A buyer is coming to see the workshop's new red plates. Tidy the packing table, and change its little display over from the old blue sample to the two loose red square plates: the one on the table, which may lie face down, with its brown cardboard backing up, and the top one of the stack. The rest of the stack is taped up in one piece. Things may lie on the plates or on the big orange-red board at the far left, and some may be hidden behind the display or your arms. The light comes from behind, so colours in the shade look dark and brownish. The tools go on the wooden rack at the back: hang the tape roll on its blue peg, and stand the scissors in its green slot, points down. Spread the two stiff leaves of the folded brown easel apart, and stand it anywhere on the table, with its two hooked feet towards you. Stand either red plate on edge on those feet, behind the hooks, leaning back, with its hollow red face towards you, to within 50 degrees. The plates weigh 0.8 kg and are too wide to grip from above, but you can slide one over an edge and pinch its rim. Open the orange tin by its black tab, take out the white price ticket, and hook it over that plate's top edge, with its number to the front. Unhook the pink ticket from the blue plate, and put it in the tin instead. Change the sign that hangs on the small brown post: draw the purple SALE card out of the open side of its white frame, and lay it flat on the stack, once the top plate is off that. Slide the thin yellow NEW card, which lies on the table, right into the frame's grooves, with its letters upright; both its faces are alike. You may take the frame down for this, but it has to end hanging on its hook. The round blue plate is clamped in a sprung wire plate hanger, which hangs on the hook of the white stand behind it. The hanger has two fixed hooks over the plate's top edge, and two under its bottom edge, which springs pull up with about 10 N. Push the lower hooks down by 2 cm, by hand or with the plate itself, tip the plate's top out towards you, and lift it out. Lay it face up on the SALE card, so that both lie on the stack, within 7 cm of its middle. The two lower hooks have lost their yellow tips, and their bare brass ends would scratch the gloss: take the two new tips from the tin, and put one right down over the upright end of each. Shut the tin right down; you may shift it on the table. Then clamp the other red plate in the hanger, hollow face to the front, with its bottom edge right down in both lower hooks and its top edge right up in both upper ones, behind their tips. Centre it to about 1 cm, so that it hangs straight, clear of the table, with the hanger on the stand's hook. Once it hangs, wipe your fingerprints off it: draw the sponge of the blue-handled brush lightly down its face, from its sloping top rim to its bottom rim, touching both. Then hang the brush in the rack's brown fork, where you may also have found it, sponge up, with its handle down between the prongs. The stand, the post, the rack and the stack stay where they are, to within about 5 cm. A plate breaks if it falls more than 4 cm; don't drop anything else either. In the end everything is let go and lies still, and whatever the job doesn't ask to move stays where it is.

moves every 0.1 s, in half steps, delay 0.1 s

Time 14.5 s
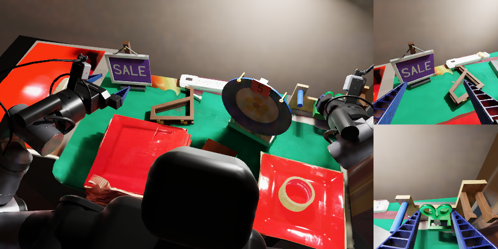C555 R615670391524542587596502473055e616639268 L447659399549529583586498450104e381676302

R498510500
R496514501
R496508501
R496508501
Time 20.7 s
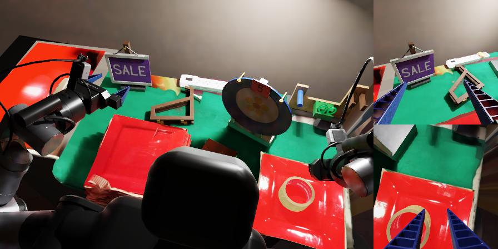C555 R597691336504590543600498496041e608612247 L447659399549529583586498450104e381676302

R493502477492498502500
R492504471488496503500
R491504469488496503500
R493502477492498502500
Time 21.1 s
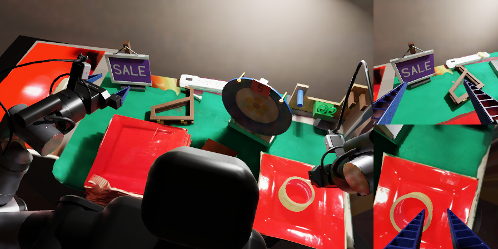C555 R595691329502594535600499499041e607610246 L447659399549529583586498450104e381676302

R496502480494498499500
R494502483494498499500
R495502487494498501500
R495502489
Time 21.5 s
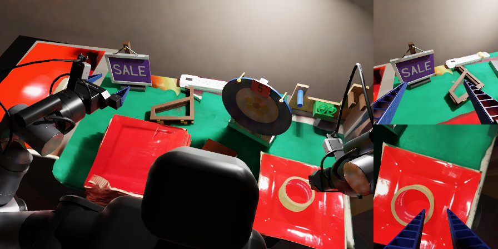C555 R594692326501595531600499500041e606609246 L447659399549529583586498450104e381676302

R495502489496498501500
R495502487496498501500
R494500491
R497500497
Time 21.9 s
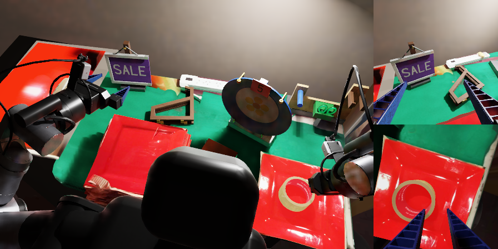C555 R594692323500596528600500501041e606609245 L447659399549529583586498450104e381676302

hold
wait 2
R495530505498500500500
R490558512
R489546506
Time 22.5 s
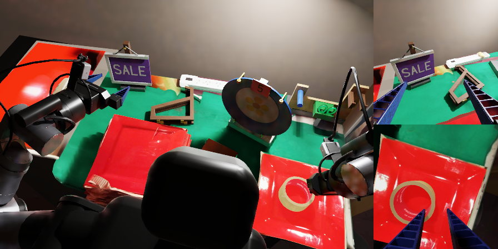C555 R593696324500596528600500501041e608611247 L447659399549529583586498450104e381676302

R495536505
R501544512
R497532507498500500460
R498512498498500500460
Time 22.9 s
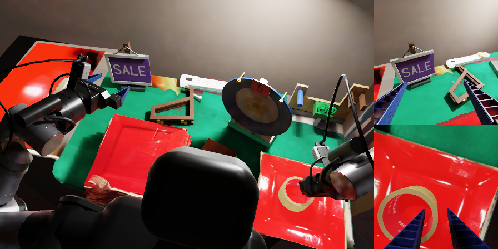C555 R592704326500596527600500501034e612618251 L447659399549529583586498450104e381676302

R502500502500500500474
R502500502500500500491
R502500500500500500492
R500500500500500500492
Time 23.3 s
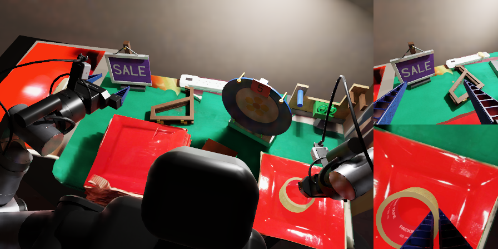C555 R592705326499596527600500502010e612619251 L447659399549529583586498450104e381676302

R498454490
R496410480
R503432493
R504478501
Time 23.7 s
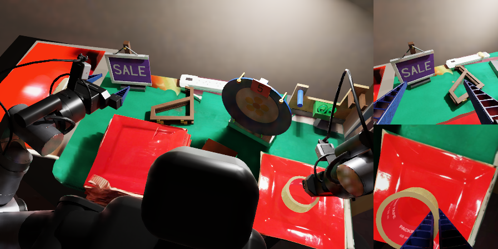C555 R591695324499596527600501502010e609612248 L447659399549529583586498450104e381676302

hold
hold
R504494526515502493492
R506490554528504488492
R501488561532502485492
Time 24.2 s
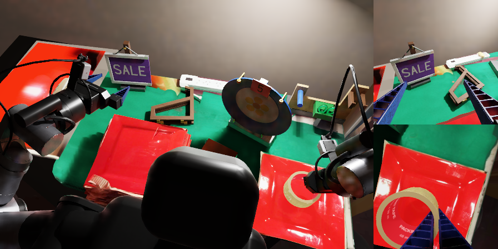C555 R593693328503594534600497500010e607610247 L447659399549529583586498450104e381676302

R501488559533500485492
R498488558534500486492
R502490555532500487492
R502488557532500489492
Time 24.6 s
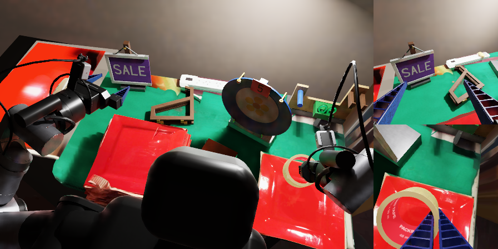C555 R594690341514582556599486496010e607610247 L447659399549529583586498450104e381676302

R502486555532500489492
R502486555532498489492
R504488554530498489492
R505488552530500489492
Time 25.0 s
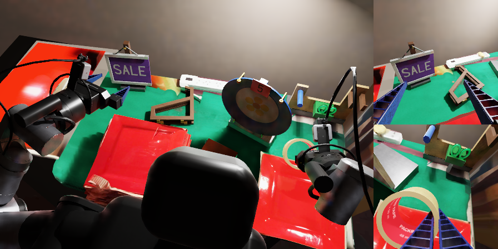C555 R596686354521563574597478492010e611616250 L447659399549529583586498450104e381676302

R503486553532502489492
R503486551532500489492
R502488549532500489492
R506488548532502489492
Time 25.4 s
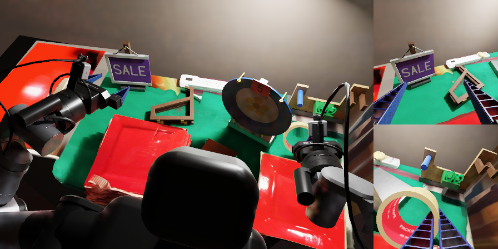C555 R597681365526541588595472485010e616631255 L447659399549529583586498450104e381676302

R506490548533502491492
R508488545532502489492
R508490545532502489492
R512498555523500493492
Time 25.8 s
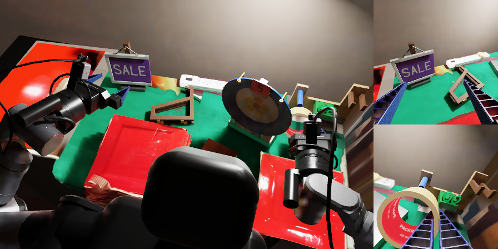C555 R598677375529515595592468477010e617649261 L447659399549529583586498450104e381676302

R517506560514500497492
R521500561507502496492e486548532
R518504553e488536529
R514500538
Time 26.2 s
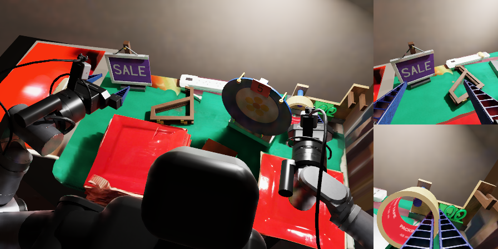C555 R601679387529506595591467474010e615661266 L447659399549529583586498450104e381676302

R511502530
R508506527
R507506523
R506502519
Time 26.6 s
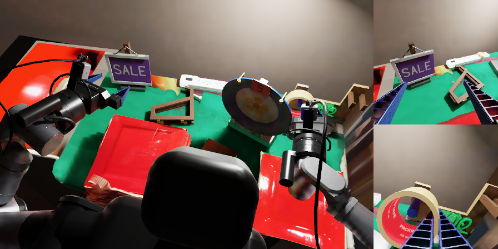C555 R603680393530506595591467474010e613664270 L447659399549529583586498450104e381676302

R504502518
R500500510
R499506504
R500510502
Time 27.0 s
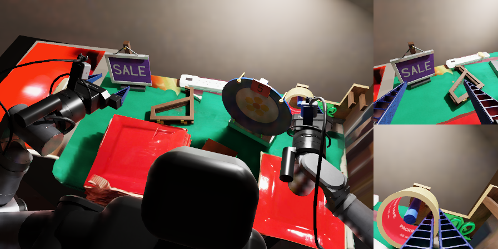C555 R604680396530506595591467474010e613665272 L447659399549529583586498450104e381676302

R500512500
R500512500
R498510502
R500506500500500502516
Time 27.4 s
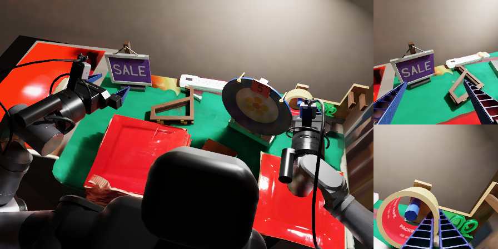C555 R603682396530506595591467474010e612666272 L447659399549529583586498450104e381676302

R500504500500500502516
R500504500500500500512
hold
hold
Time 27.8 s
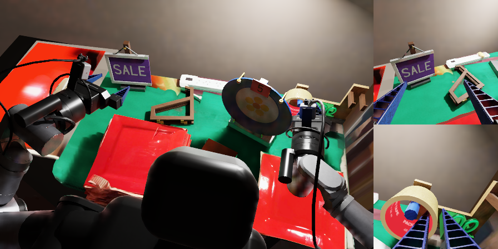C555 R604683396530506595591467474024e612667272 L447659399549529583586498450104e381676302

hold
hold
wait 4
R492498471 L505506503493494495460
R481496443498498500500 L507512505485488489460
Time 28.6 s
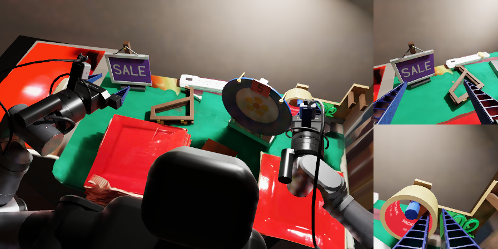C555 R603683395530506595591467474024e612666271 L447659400548529583587497451097e381676302

R476494429 L513512505485488489460
R484496456 L509506502492492493465
R481500459488490501500 L513510503488488492478
R474498448474484502500 L514516507478482484491
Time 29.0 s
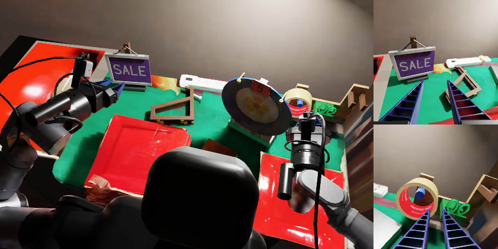C555 R600683384527509596591467477024e615661264 L449661401543534584590486460041e382674306

R465492444469480501536 L520518506476480483500
R459492452469480499536 L516518509476478483500
R457494454469480497523 L518518508478480484500
R452490457471478496505 L516518509478480484500
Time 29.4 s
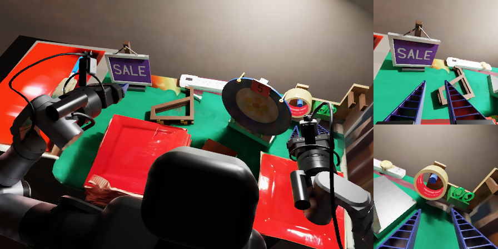C555 R593684373515531594594465497057e617639257 L452665402535543583592468478036e383669314

R452490459471478496500 L518518508476478483500
R451490462471480496500 L517516511476478483500
R449488462473478498500 L517516511478478482500
R447486462473476500500 L516518509476478483500
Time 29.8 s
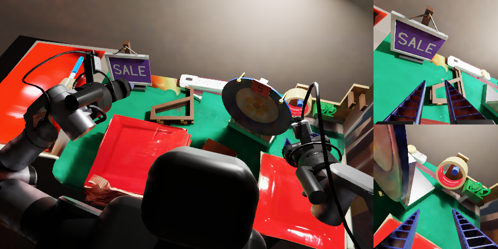C555 R583684364502552585592465519060e614623253 L455669404528554580589453500036e387665323

R453486463473476500500 L518518508476478483500
R454484467476476501500 L518518508476478483500
R456482469476476501500 L520518506476480483500
R456480469476476501500 L520516508476478483500e521476530
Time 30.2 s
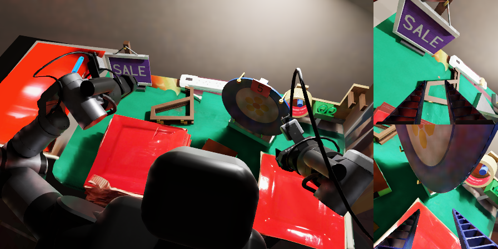C555 R573683355487569571586472542060e612618251 L458673405523564573580445523036e393662331

R452478469479474505500 L518518508476478483500e518470527
R450478470479472505500 L514518509476478483500
R449478472477474505500e521574567 L516518509476476483500
R441478474477472507500e514572581 L520518508476478483500
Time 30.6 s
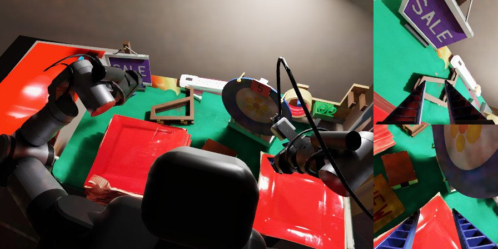C555 R563680348473580554577484562060e614625258 L462677406520574565566441546036e398659337

R437478475479470509500 L520518506475478481500e516476517
R439482472479472509500 L520520506475476481500e511470514
R464488485487484505500 L514518509476476485500
R489494498497494503500 L518520508476478483500
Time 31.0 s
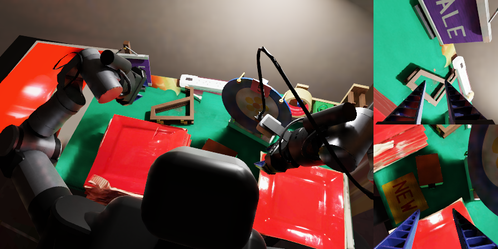C555 R551677343460585535564499577060e615636272 L466681407521581554549443566036e402656341

L518520506475476481500
L518520506476476483500e513484512
L520518506478476482500e510478510
L514518509478476482500
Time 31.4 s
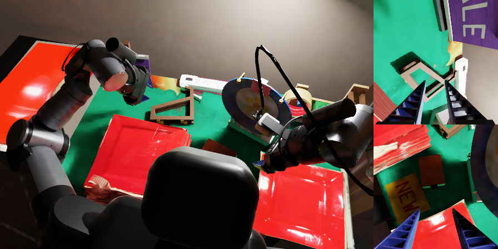C555 R551676343459585533563500578060e615636274 L470685409524587543529451583036e407655344

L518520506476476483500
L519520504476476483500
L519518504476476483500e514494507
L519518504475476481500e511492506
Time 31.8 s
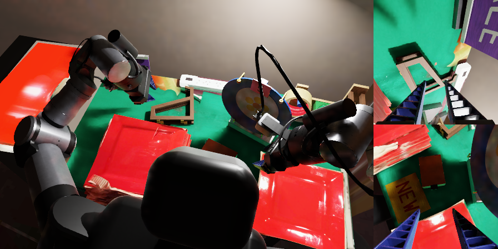C555 R551676343459585533563500578060e615636274 L474689409529590532508464593036e411655346

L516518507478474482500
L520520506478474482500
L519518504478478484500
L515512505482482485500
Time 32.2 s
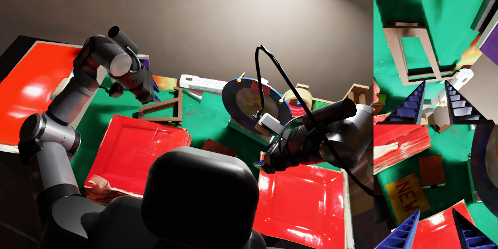C555 R551676343459585533563500578060e615636274 L478693410535591523487481597036e413656348

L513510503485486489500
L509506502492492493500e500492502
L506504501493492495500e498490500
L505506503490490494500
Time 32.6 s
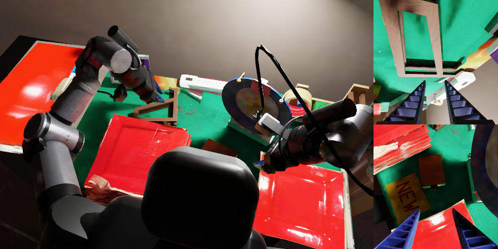C555 R551676343459585533563500578060e615636274 L480695411540590518477491597036e415656348

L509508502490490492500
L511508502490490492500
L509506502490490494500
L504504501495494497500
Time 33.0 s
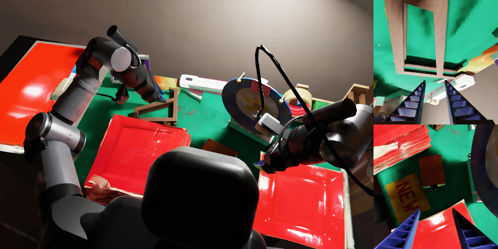C555 R551676343459585533563500578060e615636274 L482696411543589515470498595036e416656349

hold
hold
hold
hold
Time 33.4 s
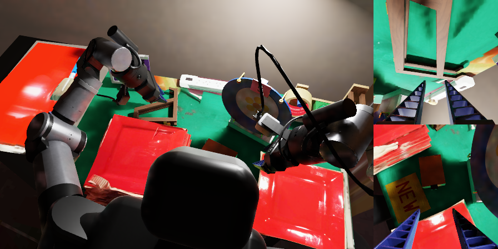C555 R551676343459585533563500578060e615636274 L482697411543589515468500595036e416656349

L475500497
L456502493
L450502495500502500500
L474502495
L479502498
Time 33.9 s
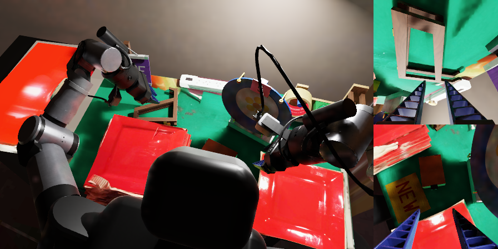C555 R551676343459585533563500578060e615636274 L475697410544589514469500595036e412657347

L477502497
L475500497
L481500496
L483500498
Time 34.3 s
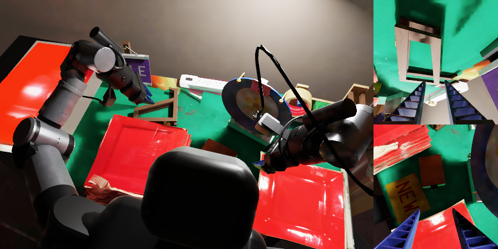C555 R551676343459585533563500578060e615636274 L471697410544589514469500595036e409657345

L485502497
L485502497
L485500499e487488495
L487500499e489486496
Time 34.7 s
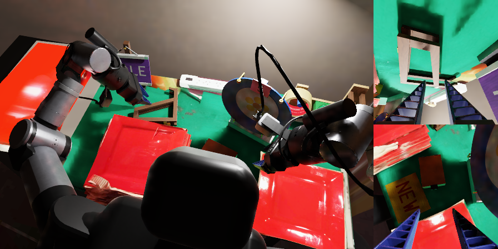C555 R551676343459585533563500578060e615636274 L468697409544589514469500595036e407656344

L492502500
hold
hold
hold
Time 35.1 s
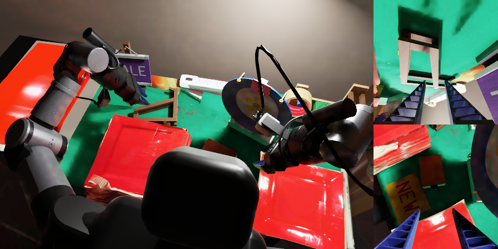C555 R551676343459585533563500578060e615636274 L467697409544589514469500595036e406655344

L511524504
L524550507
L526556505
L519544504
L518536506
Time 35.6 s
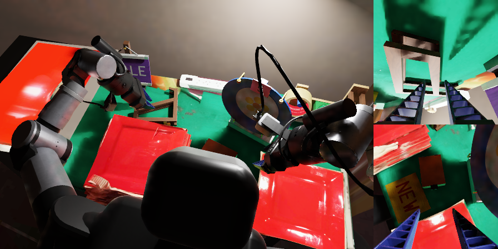C555 R551676343459585533563500578060e615636274 L470704410544589514469500595036e408659344

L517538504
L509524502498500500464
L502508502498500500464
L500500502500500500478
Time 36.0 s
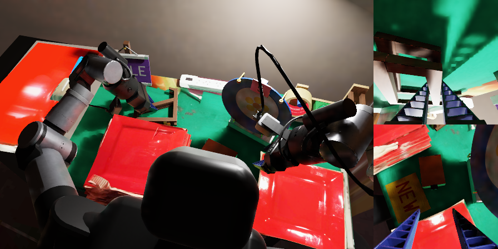C555 R551676343459585533563500578060e615636274 L473711411544589514469500595019e410661345

L502500500500500500486
L502500500500500500486
L502500500500500500486
L502470500
L502440500
L503418505
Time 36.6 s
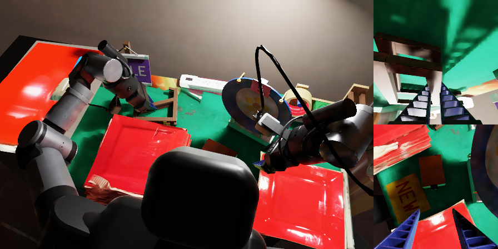C555 R551676343459585533563500578060e615636274 L473708411543589513469501595015e410660345

L503420503
L501452504
L501482504
hold
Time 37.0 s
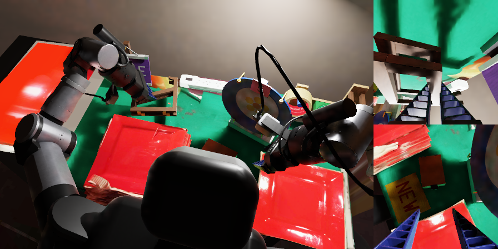C555 R551676343459585533563500578060e615636274 L473696411544589514469500595015e411654347

hold
hold
L508492500511512504490
L516488501522524507490
L521484502526528509490
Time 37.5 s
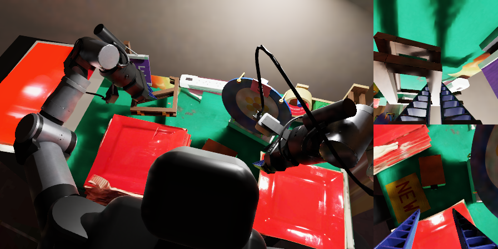C555 R551676343459585533563500578060e615636274 L474695412543589516475495597015e411654347

L519486502524526509490
L516486501524526509490
L519484502526528509490
L519486502526528509490
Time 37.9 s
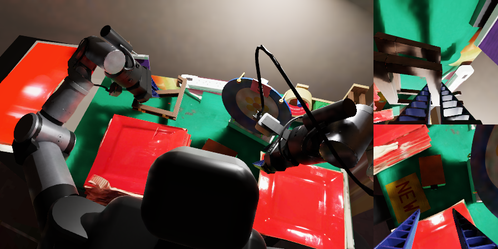C555 R551676343459585533563500578060e615636274 L478692412541588524496476597015e411654347

L516488501524526509490
L515486501524526509490
L517486502527526511490
L517488502527526511490
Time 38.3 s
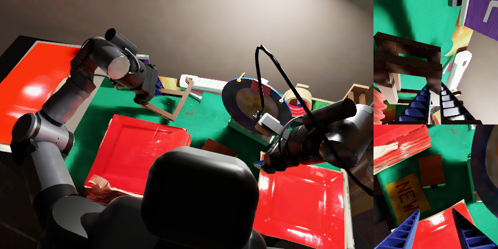C555 R551676343459585533563500578060e615636274 L482689412541585532516459590015e410653346

L516488501526528509490
L515488501526526509490
L515488501524526509490
L516490501524528509490
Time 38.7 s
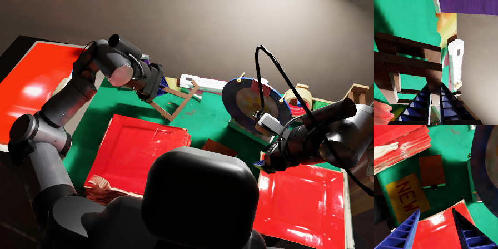C555 R551676343459585533563500578060e615636274 L485687413543581540536444575015e408654345

L515492503526526509490
L515492501526526507490
L512492499524526507490
L511492502526526509490
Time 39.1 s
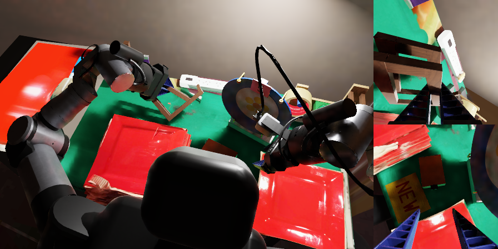C555 R551676343459585533563500578060e615636274 L489685413547576545553435554015e407654345

L513492501526526509490
L512494499526526507490
L511492502526526507490
L509494502524526509490
